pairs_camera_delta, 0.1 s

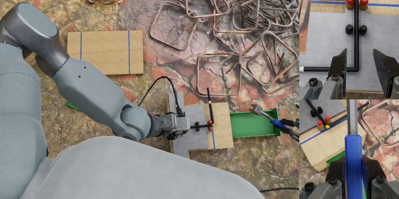R 414 81 908, -59 -17 79, 46 -87 16, 16. L 130 98 1007, 59 9 80, 10 98 -19, 30. Camera 1174, 0 -18 -98

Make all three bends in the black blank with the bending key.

R: position x=+0 y=+0 z=+0 rotation rx=+0.0 ry=+0.0 rz=+0.1 grip=-16 | L: position x=-8 y=+1 z=+3 rotation rx=-0.2 ry=-5.3 rz=+1.1 grip=-1
